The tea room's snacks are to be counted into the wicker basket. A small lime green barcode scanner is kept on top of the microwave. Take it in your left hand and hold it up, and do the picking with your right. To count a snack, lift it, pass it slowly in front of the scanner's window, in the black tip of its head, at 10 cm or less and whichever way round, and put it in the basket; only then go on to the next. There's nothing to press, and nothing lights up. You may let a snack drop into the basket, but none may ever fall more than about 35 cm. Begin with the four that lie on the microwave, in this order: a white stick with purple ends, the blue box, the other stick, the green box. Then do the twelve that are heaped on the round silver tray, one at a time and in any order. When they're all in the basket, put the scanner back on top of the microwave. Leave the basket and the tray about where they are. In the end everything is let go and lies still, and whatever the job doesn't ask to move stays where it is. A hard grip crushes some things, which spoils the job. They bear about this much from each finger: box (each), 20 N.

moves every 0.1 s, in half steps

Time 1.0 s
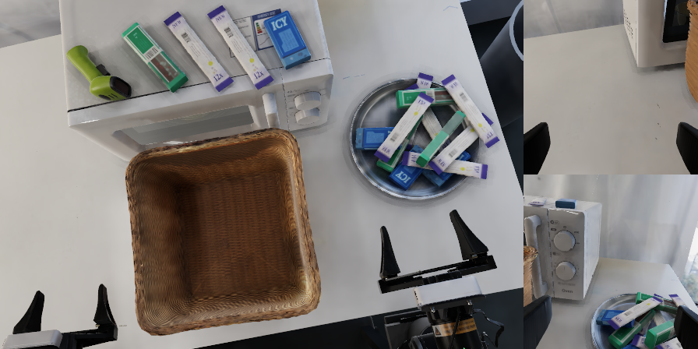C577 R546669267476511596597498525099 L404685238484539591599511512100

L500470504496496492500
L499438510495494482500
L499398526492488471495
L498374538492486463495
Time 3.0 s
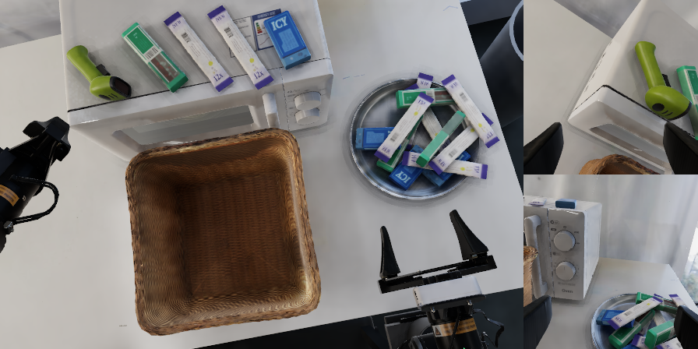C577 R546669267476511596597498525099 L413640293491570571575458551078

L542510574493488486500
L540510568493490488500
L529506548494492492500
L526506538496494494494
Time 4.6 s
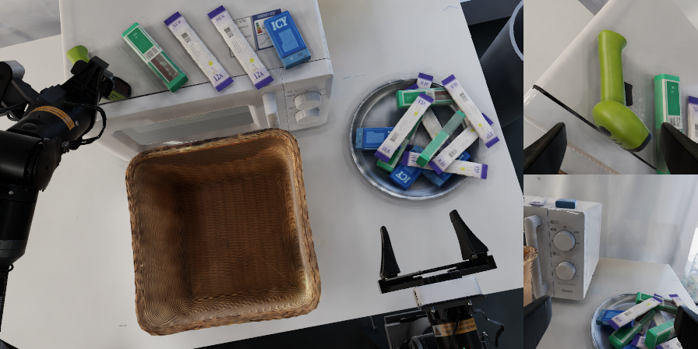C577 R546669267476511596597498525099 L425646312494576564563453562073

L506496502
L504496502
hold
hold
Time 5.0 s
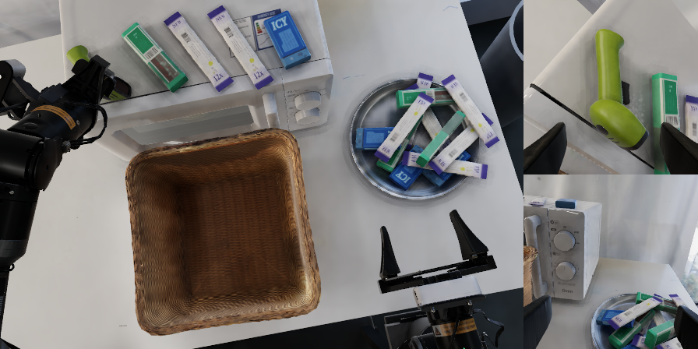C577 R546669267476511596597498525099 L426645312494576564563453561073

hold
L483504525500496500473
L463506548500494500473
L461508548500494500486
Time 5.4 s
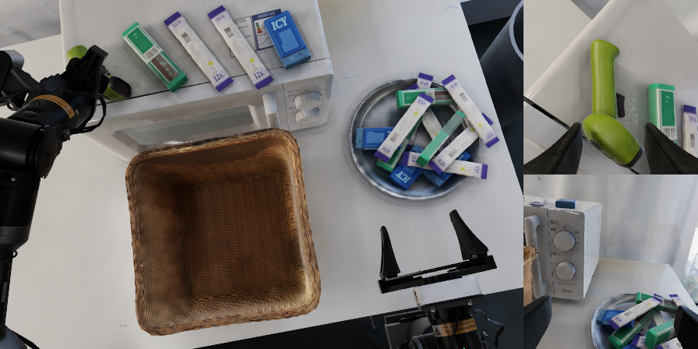C577 R546669267476511596597498525099 L423645317492576565563453562047

L455520552
L457526556498496500500
L467522546
L478530535
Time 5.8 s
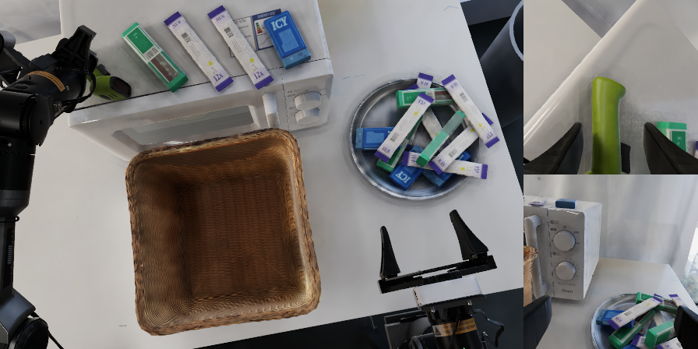C577 R546669267476511596597498525099 L417650325490577564561454565047

L489534523
L495532520
L497530518
L497530514
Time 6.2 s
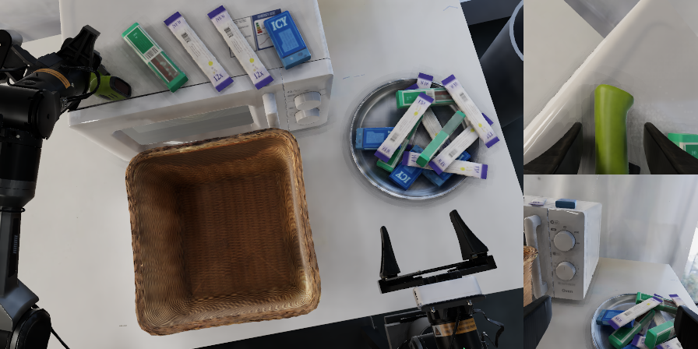C577 R546669267476511596597498525099 L416654327490577563561455565047

L497528512
L498520508502500498460
L496520504500500498460
L496514502498500498469
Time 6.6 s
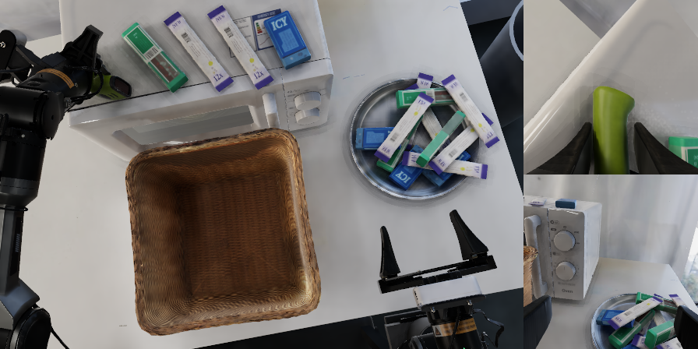C577 R546669267476511596597498525099 L416655329490576565562454563031

L496514500498500498470
L496514500498498498470
L496514500498498498470
L496498500500500498490
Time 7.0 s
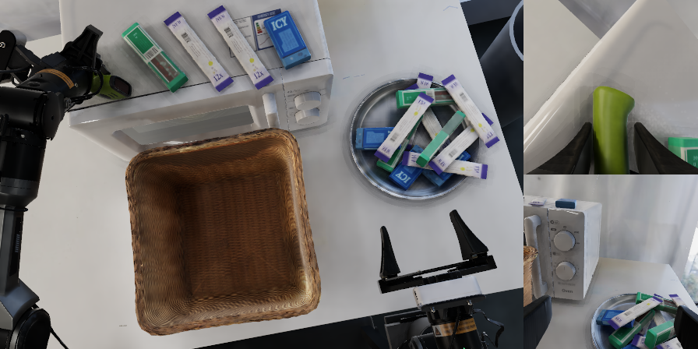C577 R546669267476511596597498525099 L416655329490575565562453563031

L496484500504500498490
L502464492506502498490
L509446484510502499490
L526418467512502499490
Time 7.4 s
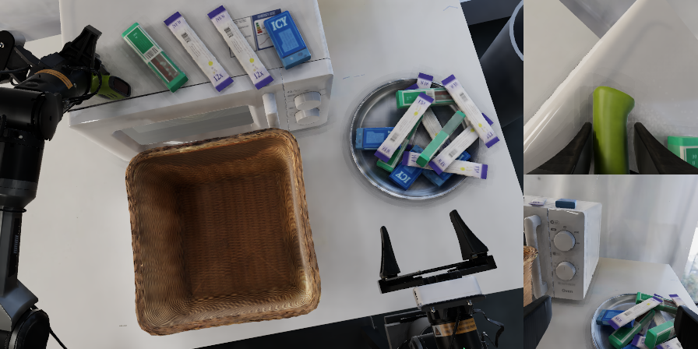C577 R546669267476511596597498525099 L416654328491575565561453563031

L539392450516502499490
L534408460514502499490
L521430475514502499490
L507454490510500501490
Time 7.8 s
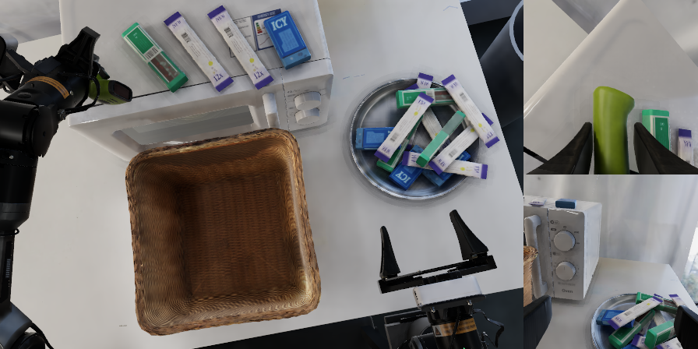C577 R546669267476511596597498525099 L421646323492573568562450561031

L500464494508500500490
L500466496508500500490
L502466496508500500490
L502468496508500500490
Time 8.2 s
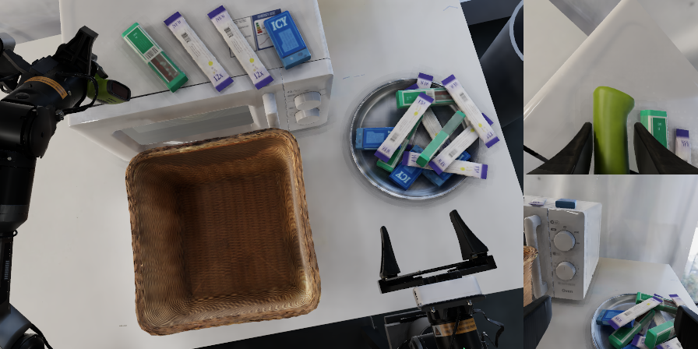C577 R546669267476511596597498525099 L421644323492572569562449560031

L502474496506500500490
L500486498
L500496500
hold
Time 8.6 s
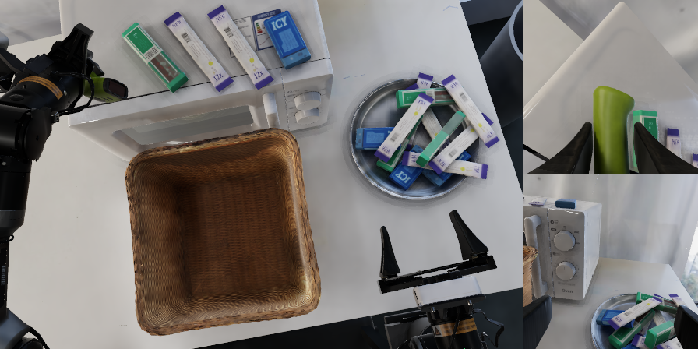C577 R546669267476511596597498525099 L421641323492571570562448559031

hold
R496478504496498500500 L513508475500498498490
R492456508490496497500 L527514447498496496490
R489444509488496497500 L533516440
R483434517486494495492 L535518440500498496490
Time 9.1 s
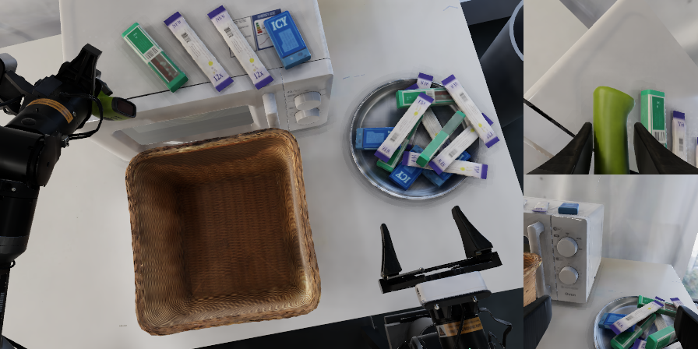C577 R545662268474515595596498526098 L425643314492572569560448561031

R479430525484492495492 L533522442500496496490
R476424531482492495495 L534526438
R483444523486494495500 L524520457
R480450529486494495495 L524522457500498496490
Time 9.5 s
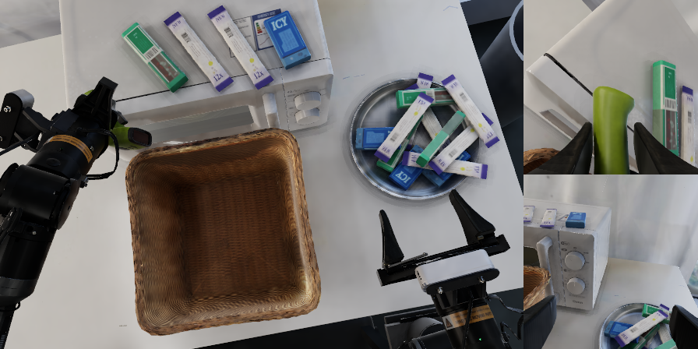C577 R541651272471523593595498530091 L430645304491572569558448563031

R474450537484492495495 L527528453500498496490
R467438544482492493500 L533534442500496496490
R472452534486492495500 L526528457
R470458536486492495495 L524532457500496496490
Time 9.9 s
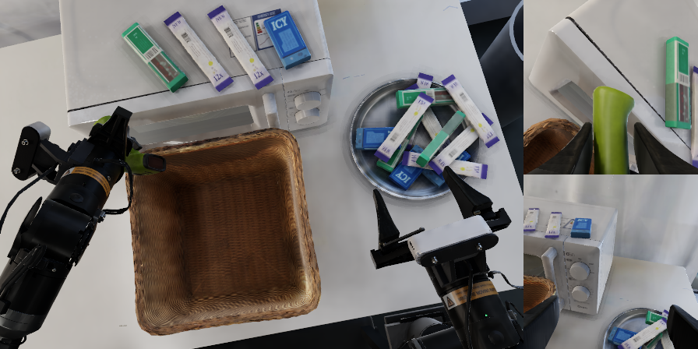C577 R538642277469530590594498533087 L434649296491573568555447564031

R463460544484492495495 L527538449
R459456550482492495500 L531544442498498496490
R453458553482492495495 L533548440498496496490
R451464557482492493495 L533548440498496496490
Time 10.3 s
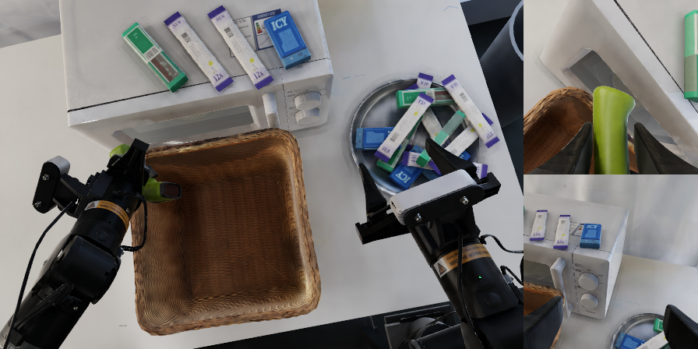C577 R531635284466539586593499537081 L439654287491573568553446565031

R451468559482492493500 L531550440498496496490
R446474561484492491495 L518536461
R442478563484492491495 L505522480
R440484561482494491500 L498512496
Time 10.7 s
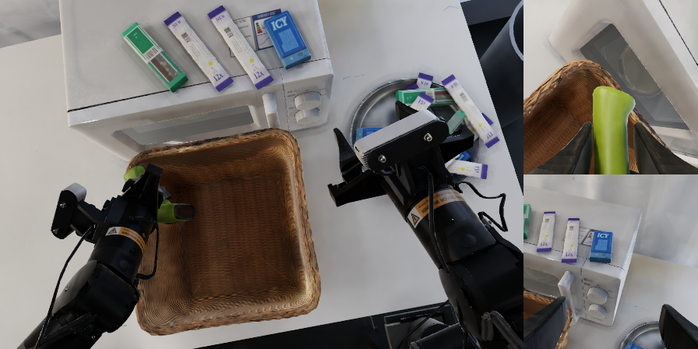C577 R523630294464548580591499542074 L443659279492573568550444566031

R440490563482494491495 L498510498
R438500563482494491495 L498510498
R439500559484494491500 L498510498
R435508556484494491494 L498510500
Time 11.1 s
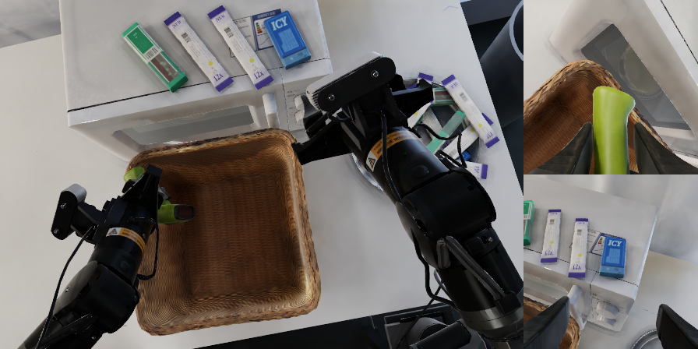C577 R511629306463559572589499546069 L443659279492573568550445566031

R433514554484494491495 L498506500
R433518554486494491500 L500504500
R433524550486494491495
R437526545486494491495
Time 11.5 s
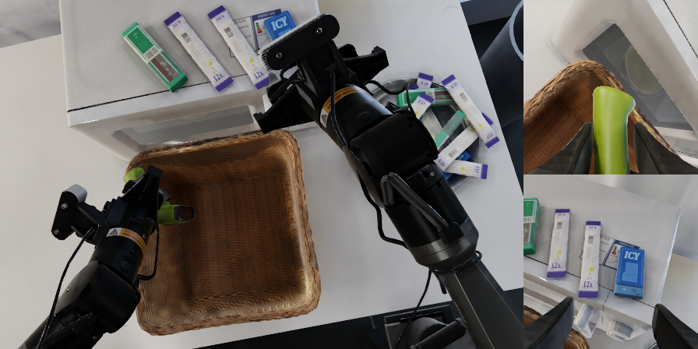C577 R501631313463565566587499549063 L443660279491573567551445566031

R446526537488496491500
R456524530490496493500
R473516518494498496500
R477514515496498496500
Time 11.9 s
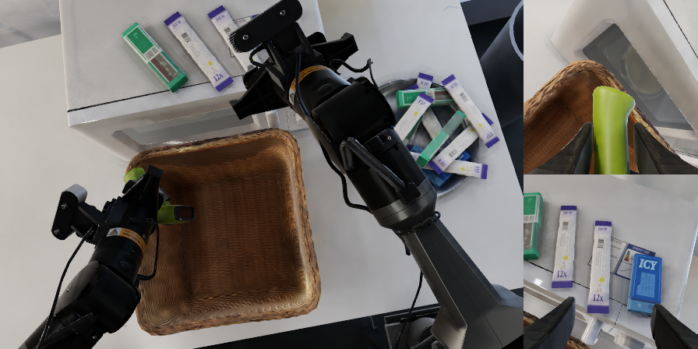C577 R493636318464570561585499552061 L443660279491573567551445566031

R477512513496498496500
R477514515
R481514513496498498500
R483512511
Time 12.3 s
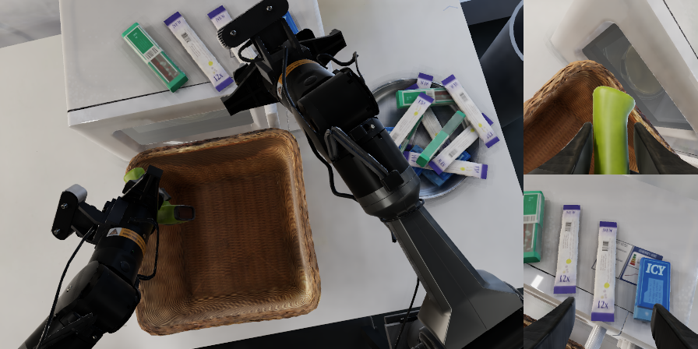C577 R490638320464572560585498553061 L443660279492573567551445566031

R485510511496500498500
R483510509
R483510509496498498500
R488508507
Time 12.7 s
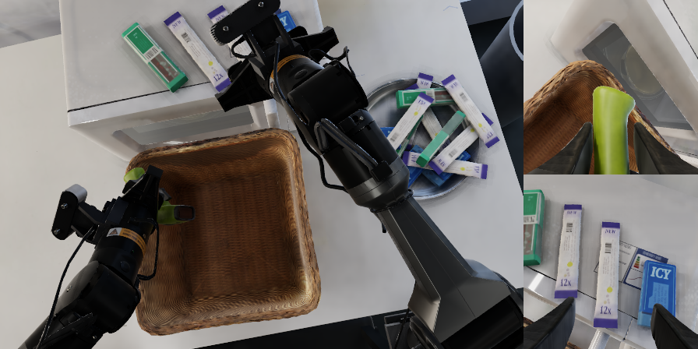C577 R488639321465573558585499553061 L443660279492573567551445566031

R492506506
R494504502
R494502502
R496502502
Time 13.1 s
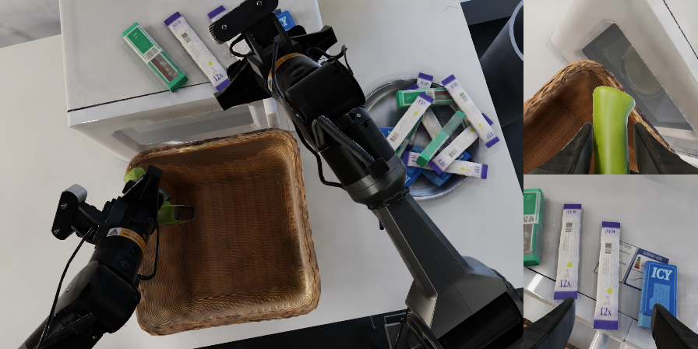C577 R488639322465574558585499553061 L443660279492573567551445566031

R496502502
R496502502
hold
hold
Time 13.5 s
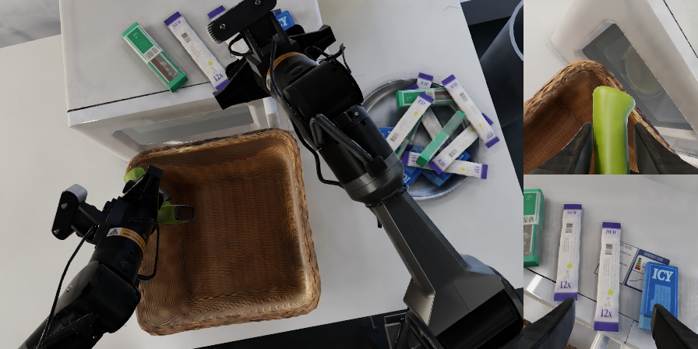C577 R487639322465574558585499553061 L443660279491573567551445566031

hold
hold
R487518517500500498495
R472538534498498496495
R466548542496498496494
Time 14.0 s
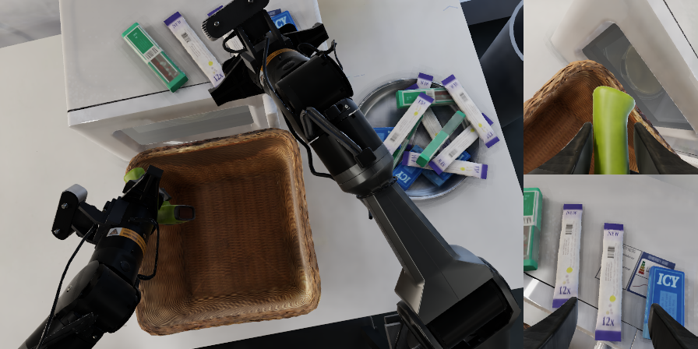C577 R484643325465575556584498554056 L443660279491573567551445566031

R465556548498498496494
R465556548498498498494
R470546542500498500494
R476540533502498500495
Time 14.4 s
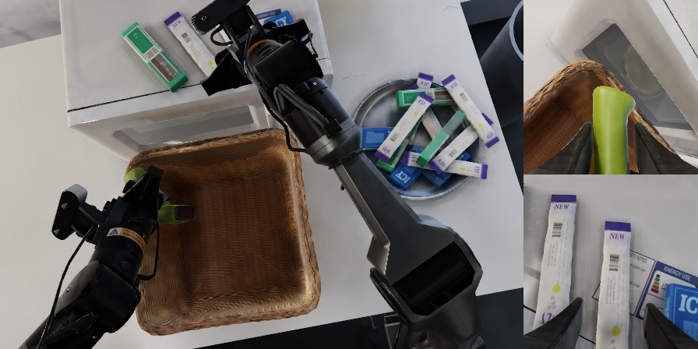C577 R480654331467578554584498554048 L443660279491573567551445566031

R485534523
R489526517
R491528516
R493522510502500502495
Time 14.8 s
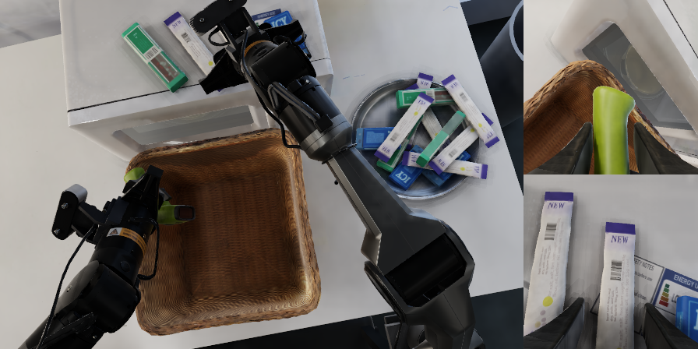C577 R478657334467577554584498555046 L443660279491573567551445566031

R496514506502500502495
R498510502500500500494
R500510502500500500494
R502510500500500500494
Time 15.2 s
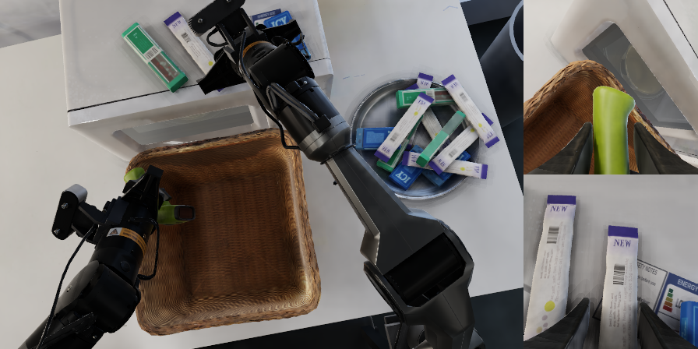C577 R477658334465576555583498555037 L443660279491573567551445566031

R502512500500500500494
R502510500498500498494
R504510498498500498494
R506510498496500498494
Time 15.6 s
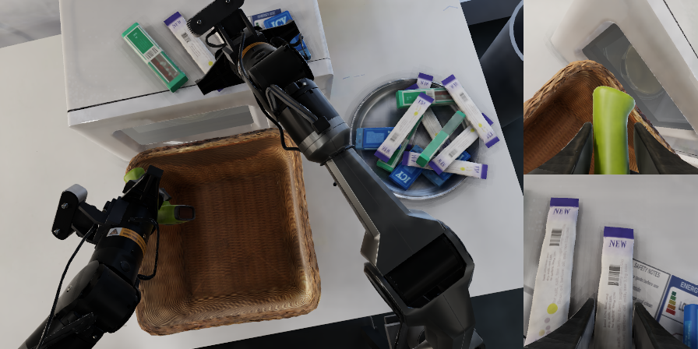C577 R476658334464575556583498556030 L443660279491573567551445566031

R506508500498500498495
R506508500
R506508500
R506508500
R506494498498502498507
R506478498
R513460489
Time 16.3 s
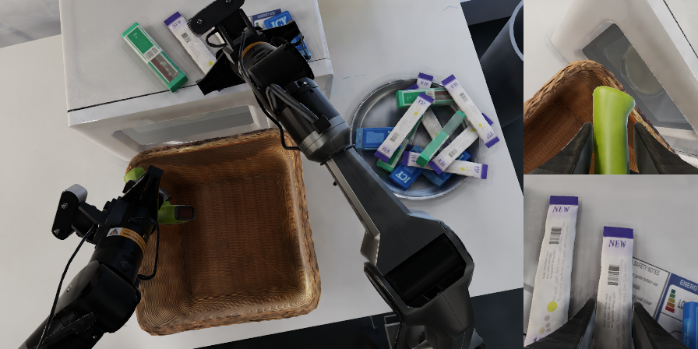C577 R476658334465576555583498555029 L443660279491573567551445566031

R515442483
R524424463
R533402446506500504500
R524410457510500507500
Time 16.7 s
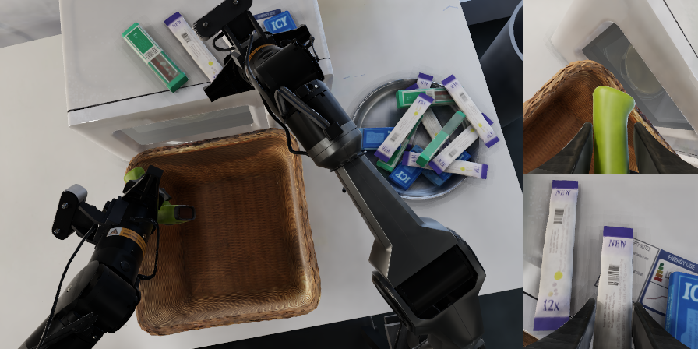C577 R482652328468580551584498555029 L443660279491573567551445566031

R509426478512498507500
R498450494510498507500
R494464498508500506500
R494462500510500507500
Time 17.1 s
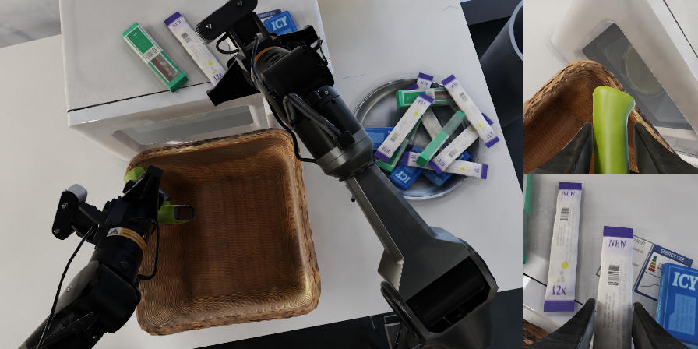C577 R483650326469580551583497555029 L443660279491573567551445566031

R492460502510500509500
R492462502510500509500
R492466502508500506500
R494476502506500504500
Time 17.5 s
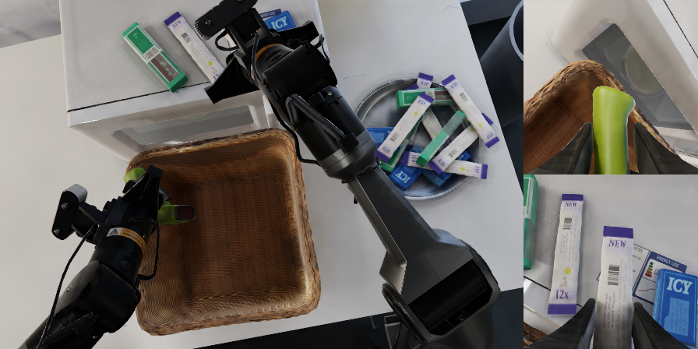C577 R483646326467577554583497555029 L443660279491573567551445566031

R496488502
R498498500
hold
hold
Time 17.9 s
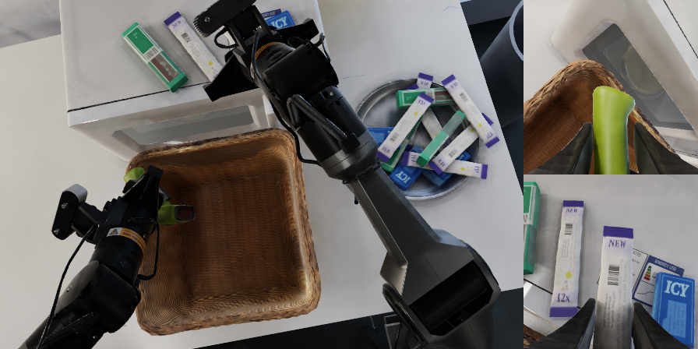C577 R483645326466577555583498555029 L443660279491573567551445566031

R498504472504502506500
R495508442505504510500
R492510423507504514500
R491512417507506514500
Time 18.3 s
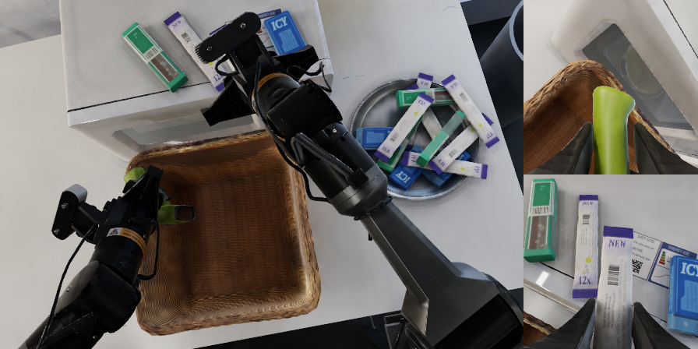C577 R482645316463573557584501554029 L443660279491573567551445566031

R491514417507506514500
R493514419507506514500
R495514420507506514500
R495514420507506514500
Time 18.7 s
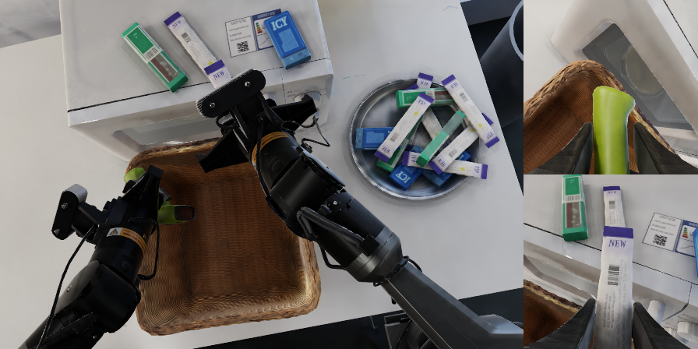C577 R480646304459567561586506551029 L443660279491573567551445566031

R494516422505506514500
R492516421505506514500
R493516419507508514500
R493516419507508514500
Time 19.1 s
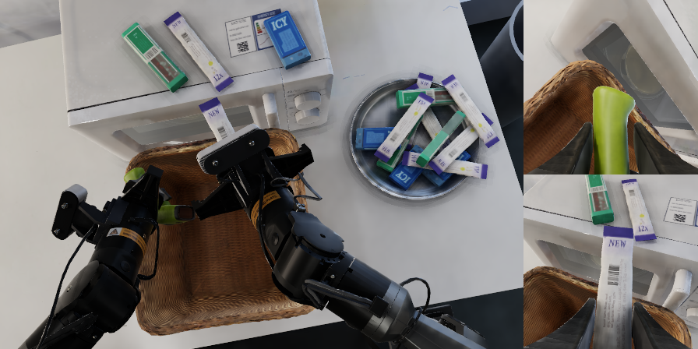C577 R478648287454560565586513549029 L443660279491573567551445566031

R488512421509508517500
R486508423509508517500
R490508437507508512500
R500508458504510506500
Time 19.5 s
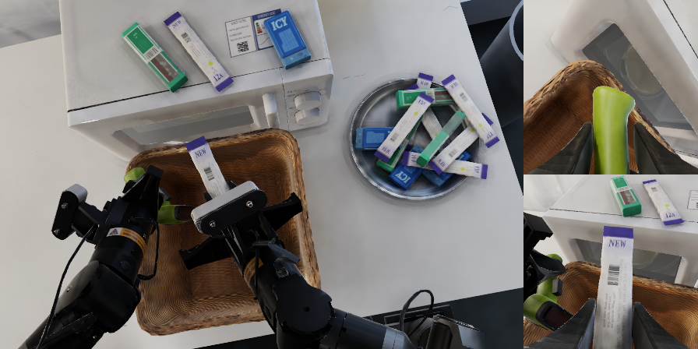C577 R474647274448552568585521549029 L443660279491573567551445566031

R508510472504508498500
R513512479502508494500
R515512481502506494500
R513512479502506494500
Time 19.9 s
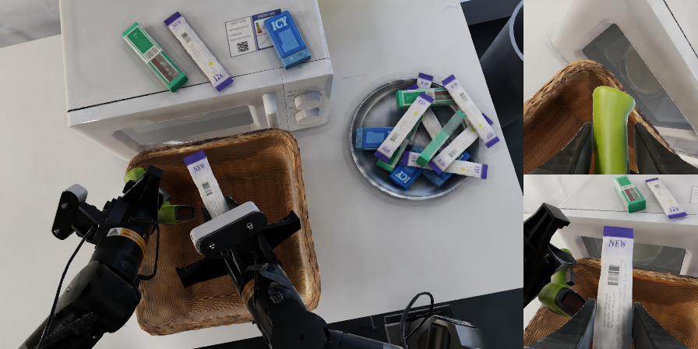C577 R473647269448550569585523547029 L443660279491573567551445566031

R513512479502506492500
R513510479502506492500
R515510481502506492500
R519516483502504492500
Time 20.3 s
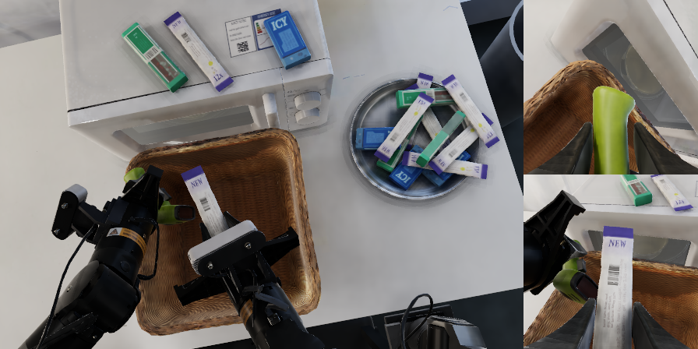C577 R473647263448551568585523548029 L443660279491573567551445566031

R523524483502504492500
R533546486502506492500
R541564488504506492500
R534550498504506494516
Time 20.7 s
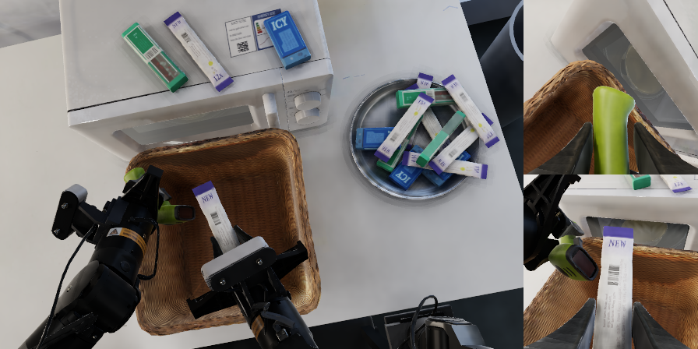C577 R476652260448552568585523548029 L443660279491573567551445566031

R524528505504506494516
R512510507504504496510
R510508507504504494500
R510510507504504494500
